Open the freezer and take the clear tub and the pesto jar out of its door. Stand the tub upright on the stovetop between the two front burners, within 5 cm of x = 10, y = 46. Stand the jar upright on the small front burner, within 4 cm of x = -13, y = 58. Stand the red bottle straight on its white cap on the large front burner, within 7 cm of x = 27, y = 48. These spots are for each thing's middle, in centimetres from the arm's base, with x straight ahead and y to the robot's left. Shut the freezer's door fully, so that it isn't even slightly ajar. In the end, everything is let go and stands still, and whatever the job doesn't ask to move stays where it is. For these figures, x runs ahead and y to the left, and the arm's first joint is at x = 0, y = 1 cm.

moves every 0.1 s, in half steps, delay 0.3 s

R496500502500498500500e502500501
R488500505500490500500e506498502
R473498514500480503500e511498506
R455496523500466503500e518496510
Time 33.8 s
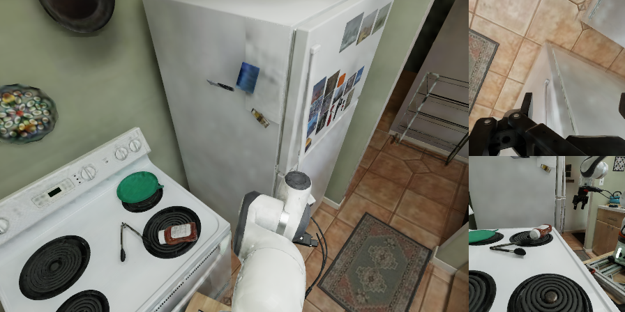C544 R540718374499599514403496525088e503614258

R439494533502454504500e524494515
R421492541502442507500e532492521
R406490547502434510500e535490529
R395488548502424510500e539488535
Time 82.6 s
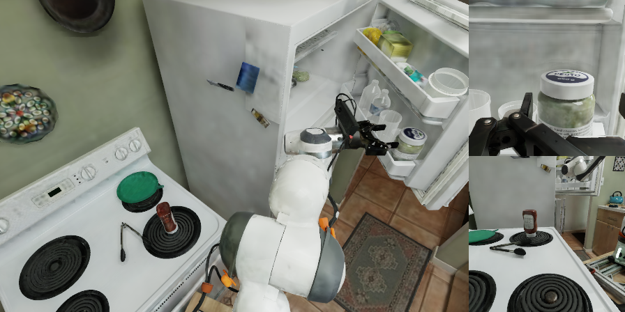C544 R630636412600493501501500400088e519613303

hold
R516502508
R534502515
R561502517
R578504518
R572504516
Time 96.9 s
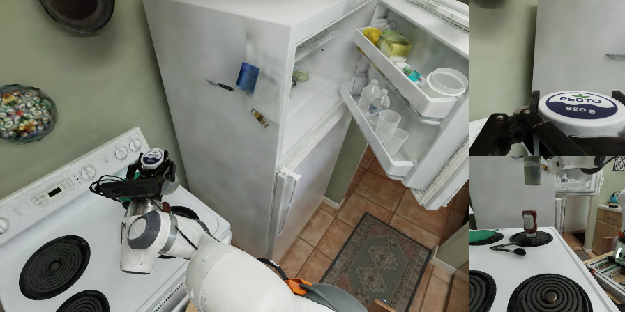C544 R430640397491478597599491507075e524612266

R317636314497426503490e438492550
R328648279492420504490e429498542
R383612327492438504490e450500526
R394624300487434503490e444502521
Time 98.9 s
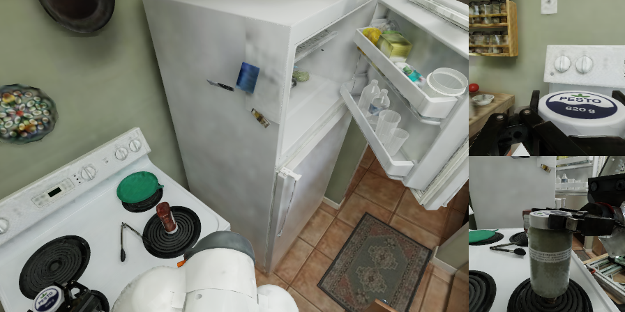C544 R360696313409487540541500591075e494611284

R495502496
R494504498
R494506501
R496506502
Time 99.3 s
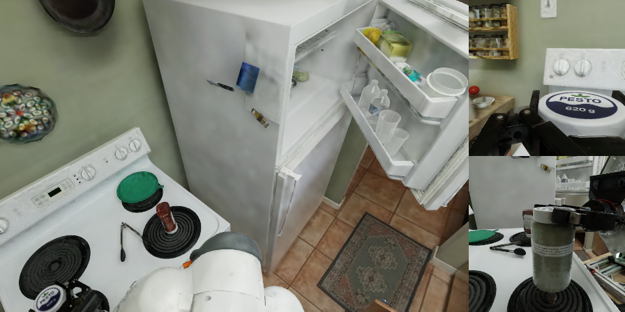C544 R361694313409486540540500591075e497611283

R496506502
R496506502
R496506502
R496506502
R496506502
R496504502
R496502502
R496500502
R496498502
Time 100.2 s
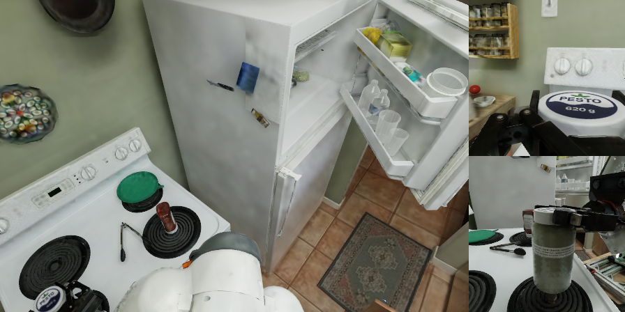C544 R361695312409486540540500592075e496611283

R494498501
R496516502
R497532500
R499542502
R500542500
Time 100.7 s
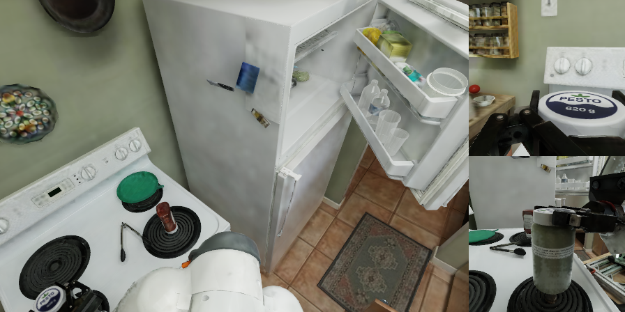C544 R361695313409486540540500592075e496611283

R498536499
R500528497
R498516496
R498512496
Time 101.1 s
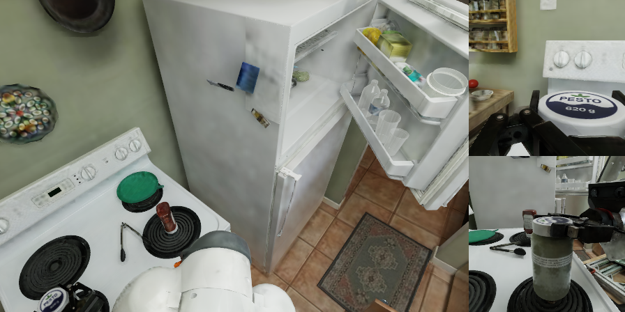C544 R361700313409488541541500591075e492612284

R499512494
R499514494
R499516494
R501510496
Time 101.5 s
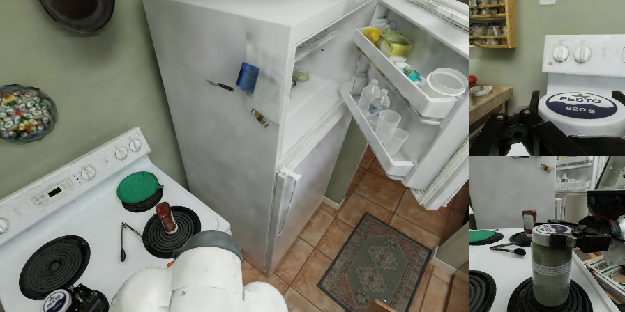C544 R361704313410488541541500591075e488613285

R501506496
R502508494
R504508495
R504508495
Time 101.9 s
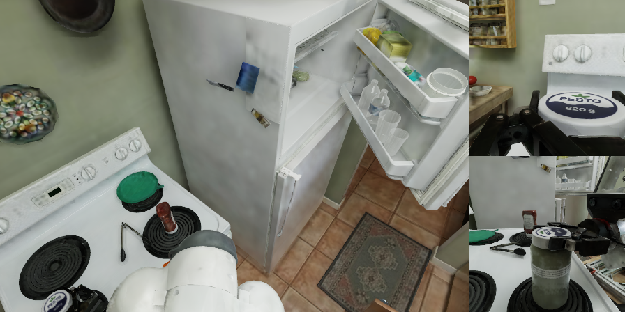C544 R360705313410487541541500591075e486613286

R504508495
R504508495
R505508497
R505508497
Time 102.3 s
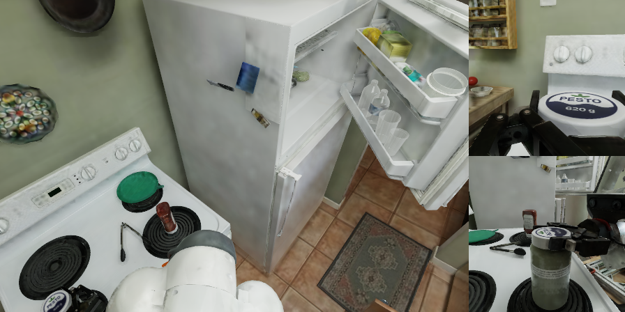C544 R360705313410486540541500591075e486614286

R505508497
R505508497
R505508497
R505508497
R501506498
R500504500
R500504500500500497514
R500504500500500497513
R500504500500500497513
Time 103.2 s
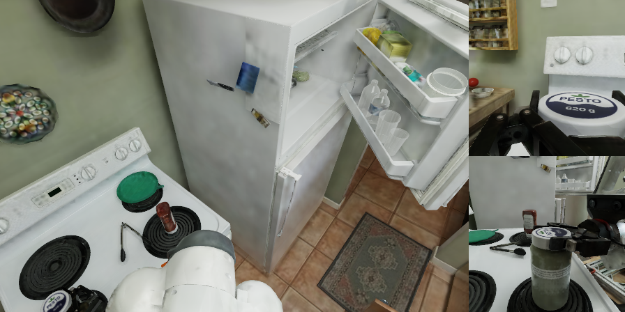C544 R360705313410485540541500591075e486614286

R499504502500500497507
hold
R500502503
R500502503
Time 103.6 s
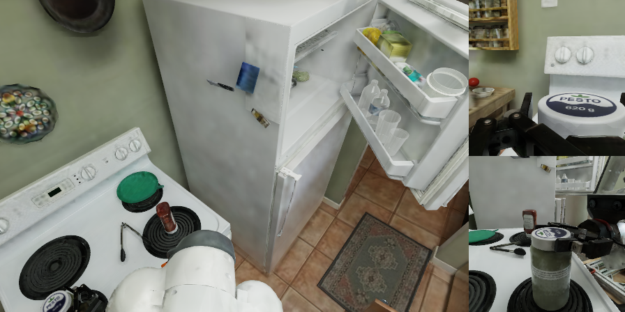C544 R360705313409485540540500592088e486614286

R500502503
R500502503
hold
R499500504
R499464504
R499430504
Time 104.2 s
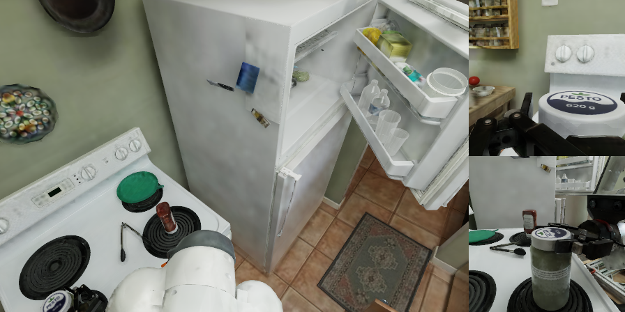C544 R360706312409486540540500592088e486614286

R513400522498506496500
R531382541497512495500
R555380569495520491500
R573382584495526488500
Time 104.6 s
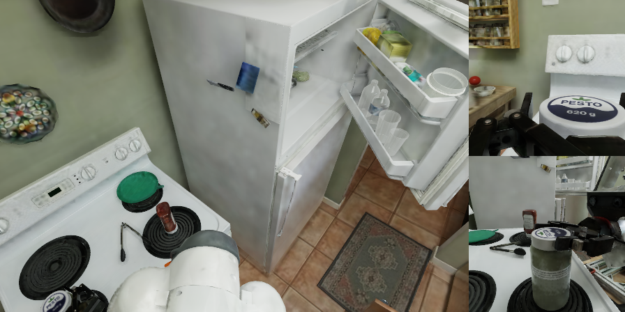C544 R360703313409488539540500592088e490613285

R585388592494528485500
R589392593493530484500
R596398585493532486500
R600402580493532489500
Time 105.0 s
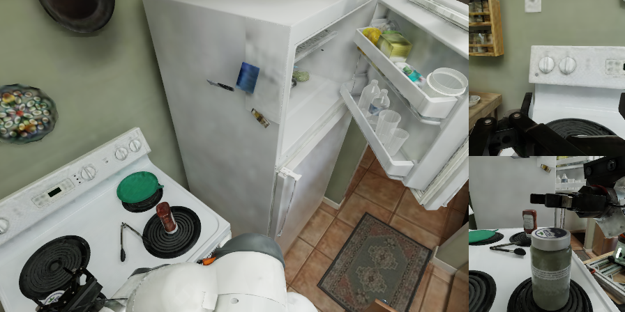C544 R365687322412494547547501588088e507610281

R606408570494534492500
R615414565495538493500
R623418558495540496500
R631422555498540496500
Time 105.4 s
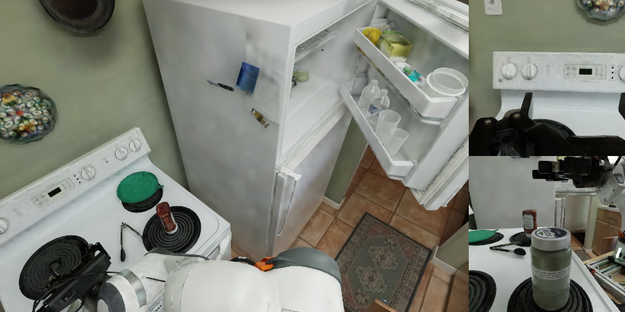C544 R379673335420503560560501580088e526612275

R635424553498540496500
R637424551500540497500
R637426551500540497500
R635428550498540496500
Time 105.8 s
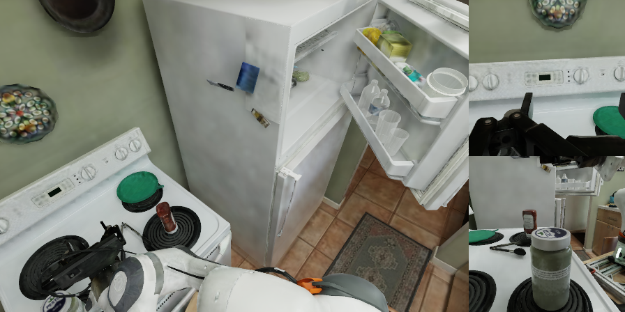C544 R395660345433507574574502567088e539617266

R635430550498540496500
R634430552498540493500
R635432553498542493500
R637434557495544493500
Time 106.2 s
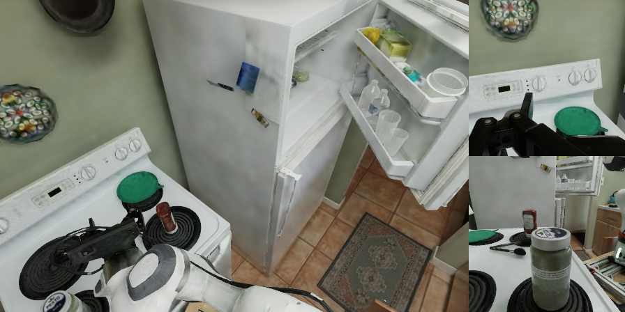C544 R413648354449508586586503551088e549625254

R636438559495544493500
R635438560492542494500
R632434560492542494500
R629430563492542494500
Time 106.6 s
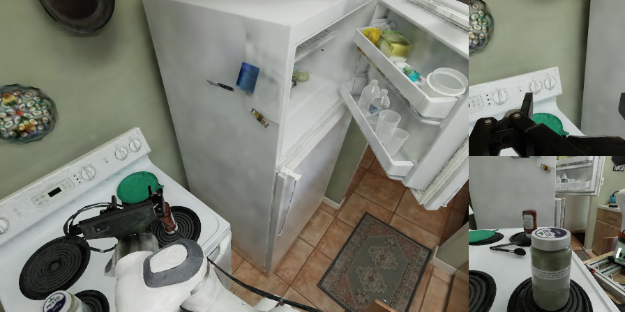C544 R432636361467509594594502533088e554633245

R591450547494532495500
R553474531494520495500
R523494516494512495500
R511504512494508495500
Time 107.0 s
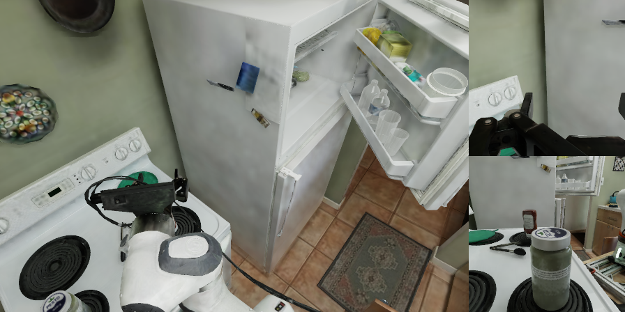C544 R450625369485511598599502514088e557637242

R507506511494506495500
R507506511494506495500
R504502508495506496500
R499500507497504497500
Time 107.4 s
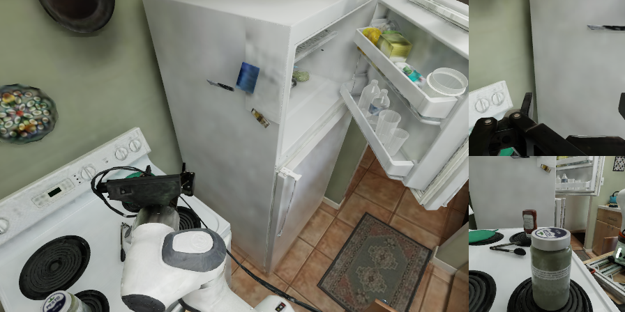C544 R454623371490511599599502510088e557638241

R496498505
R496500502
hold
hold
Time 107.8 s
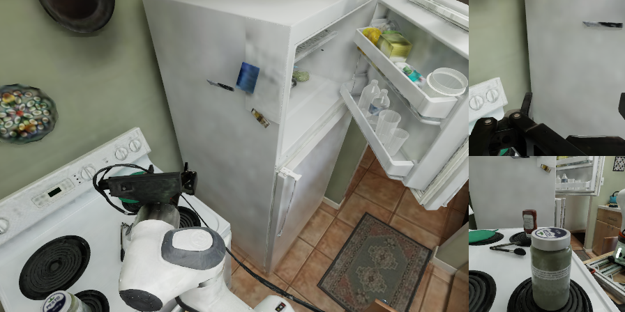C544 R456624372492513599600500508088e556637241

hold
hold
hold
hold
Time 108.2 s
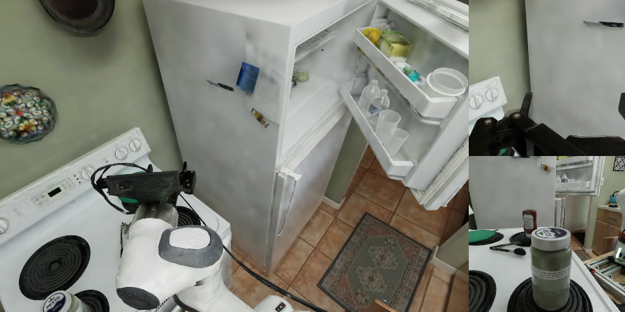C544 R455624372493514599600500508088e555636242

R511492509499502502500e496498499
R538476539496512505500e480486496
R581450583492524509500e453468497
R639426634490538515500e425446503
R702404676486552520500e398426516
R656428640488540514500e417436525
R703418650490548515500e406428541
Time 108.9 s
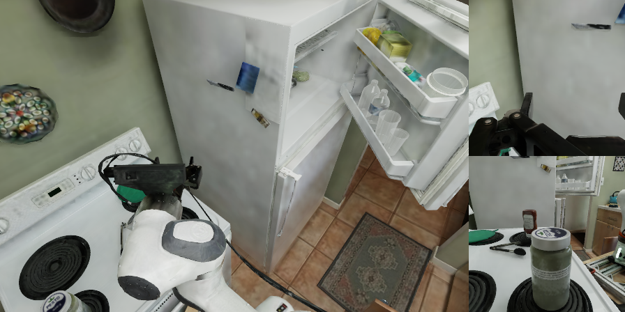C544 R462619377500515599600503500088e552635240

R762408651493558518500e399424559
R715428617497546513500e421440551
R787416609497556513500e414438569
R690444572499536507500e443456556
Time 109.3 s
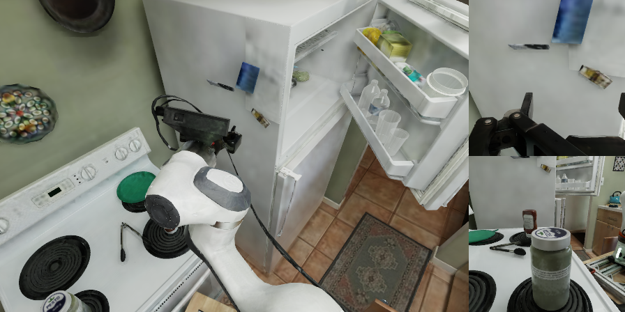C544 R494607397525521595595512472088e540627241

R771428556501550508500e437452573
R692446538502534504500e457466558
R775432513503550505500e453462575
R829422477505560504500e455462588
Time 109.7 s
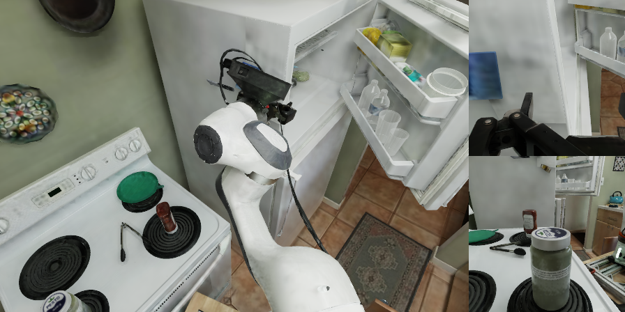C544 R533597410549525583582518446088e528620247

R761436478504546501500e469470575
R770432451504550498500e475472583
R745434434504548495500e483476582
R729436422502546494500e489480579
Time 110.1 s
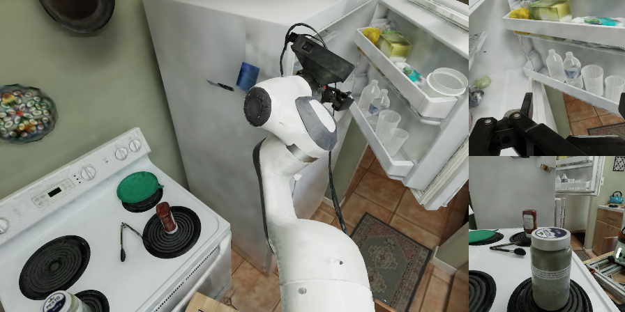C544 R575588408569527567563522426088e522615255

R675448437502534494500e495484566
R601466472501518496500e500490547
R543480502499506494500
R514490517
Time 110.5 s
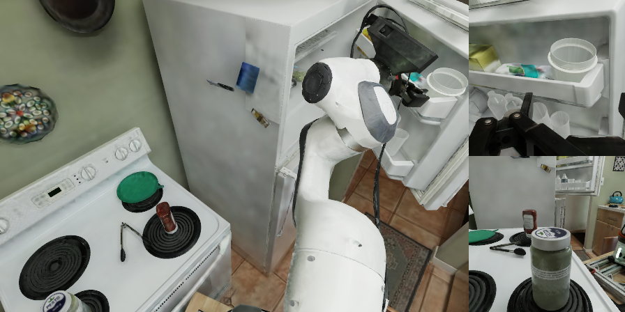C544 R612579394584526547542523412088e518612263

R507494516
R505496512
R505496509
R505496507
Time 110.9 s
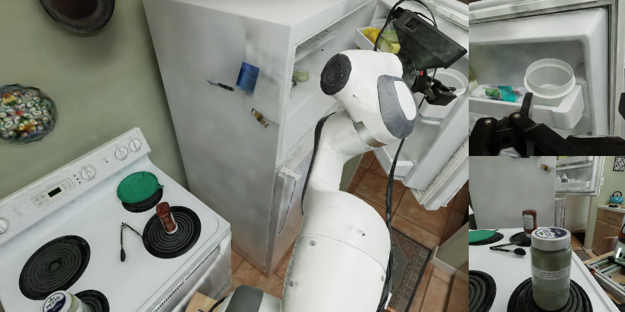C544 R620576392588525541536523410088e518611268

R506498505
R506498502
R504500501
hold
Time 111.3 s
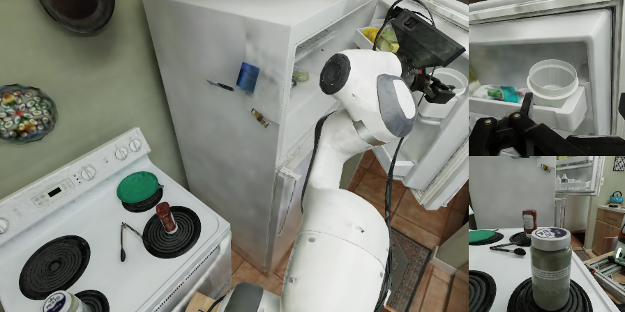C544 R620576393587524542537523410088e518611269

hold
hold
hold
R515502526500500503482
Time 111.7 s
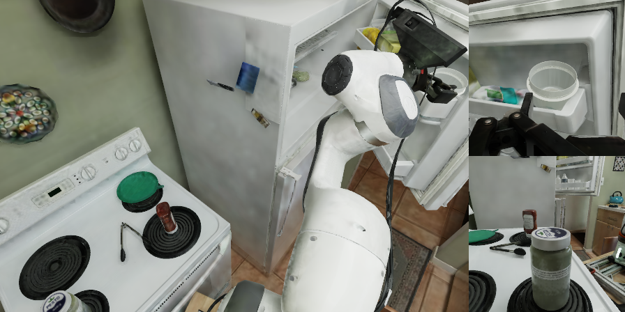C544 R621576393587524542537522410088e518611269

R532504550499500507482
R537504559498502509485
R544504576498502509478
R546502585498502509482
R541500579499502507485
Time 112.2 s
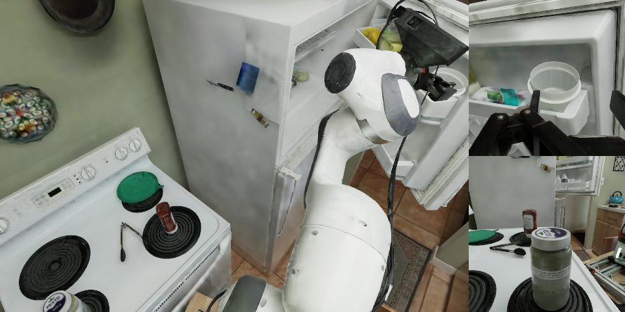C544 R624576395587525542537523410072e519611272

R546498580499504507478
R544496576499504507483
R543496570499504507483
R532494552501504506489
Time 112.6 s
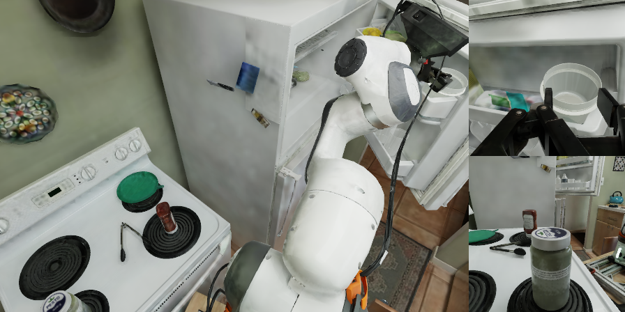C544 R629578404586529542536523410051e521610284

R529500540
R529508527
R533512517
R532514511
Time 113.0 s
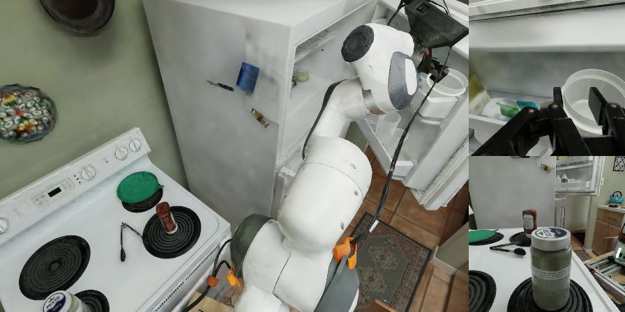C544 R635579414585532541534524409034e523612298

R529514509
R525514508
R522514508
R522514508
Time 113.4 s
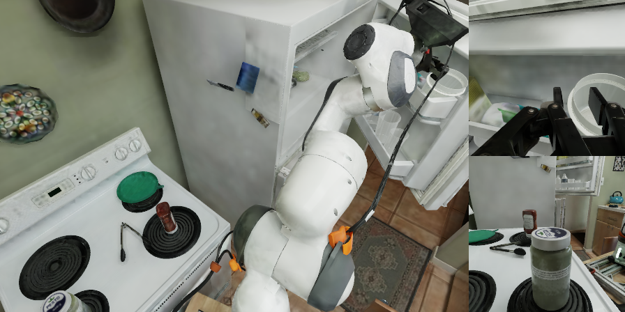C544 R638580418586532540534524409034e524614305

R522512508
R517510504
R513508503
R508506499
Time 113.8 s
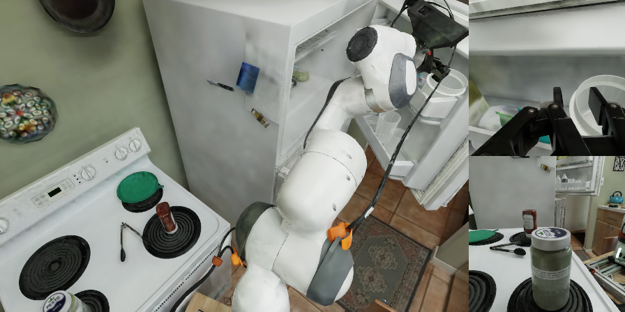C544 R641581420586532540533524409034e524615307

R507504498
R507504498
R507506498
R507506498
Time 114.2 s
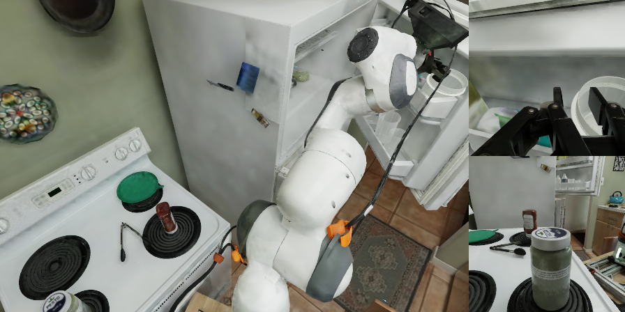C544 R642582420586532540533523409034e525615308

R504506498
hold
hold
hold
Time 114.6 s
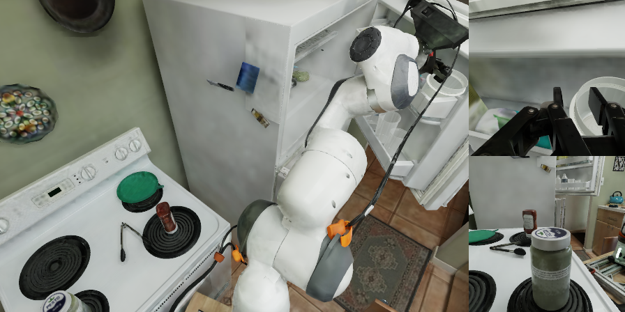C544 R643582420586533540533524409034e525615309

hold
R497500500499500502466
R497500500499500502466
R497500500499500502470
R498502499499500502480
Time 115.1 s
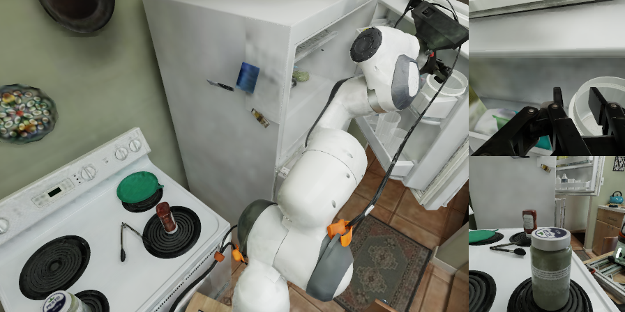C544 R643583420586533540533525409032e525615309

R500502497499500502490
R501504498
hold
hold
